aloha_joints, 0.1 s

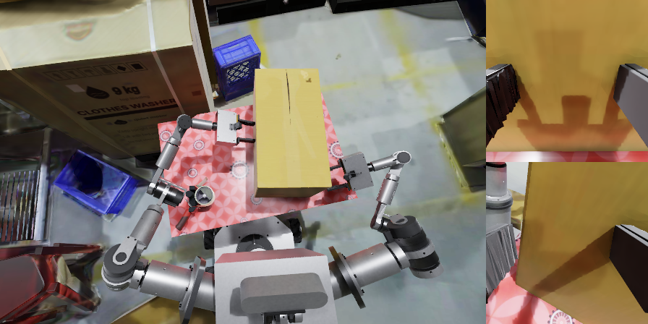R joints 106 -81 -44 -83 87 127 -105, 279 -307 166, -17 92 -35, 89 29 35, 72. L joints 27 93 -85 -51 -81 71 64, 509 -2 196, -6 -94 -35, -100 7 0, 72. Camera 103 65 1116, 28 -2 -96, -7 -100 0
[0.475, 1.624, -1.481, -0.892, -1.406, 1.238, 1.121, 1.00, 1.851, -1.411, -0.772, -1.447, 1.525, 2.225, -1.829, 1.00]

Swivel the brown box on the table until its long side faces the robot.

[0.482, 1.621, -1.482, -0.902, -1.405, 1.235, 1.105, 1.00, 1.828, -1.445, -0.770, -1.492, 1.532, 2.215, -1.805, 1.00]
